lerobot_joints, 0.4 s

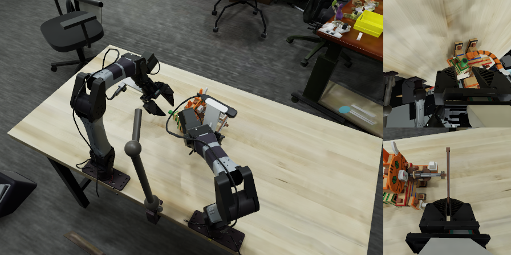R joints 49 70 52 -41 40 47, 284 -106 156, 74 -13 -66, -16 -99 1, 8. L joints 0 94 79 -65 31 -78, 329 148 137, 13 -52 -85, 95 -17 25, 50. Camera -382 -345 1064, 56 29 -78, 47 -88 0
{"right_j1.pos": 49.1, "right_j2.pos": 70.0, "right_j3.pos": 52.1, "right_j4.pos": -41.3, "right_j5.pos": 40.3, "right_j6.pos": 46.7, "right_grip.pos": 8, "left_j1.pos": -0.5, "left_j2.pos": 94.2, "left_j3.pos": 78.7, "left_j4.pos": -65.5, "left_j5.pos": 31.2, "left_j6.pos": -78.5, "left_grip.pos": 54}

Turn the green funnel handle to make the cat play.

{"right_j1.pos": 49.1, "right_j2.pos": 70.0, "right_j3.pos": 52.1, "right_j4.pos": -41.3, "right_j5.pos": 40.3, "right_j6.pos": 46.7, "right_grip.pos": 0, "left_j1.pos": -3.2, "left_j2.pos": 95.2, "left_j3.pos": 74.3, "left_j4.pos": -57.7, "left_j5.pos": 30.9, "left_j6.pos": -82.5, "left_grip.pos": 54}
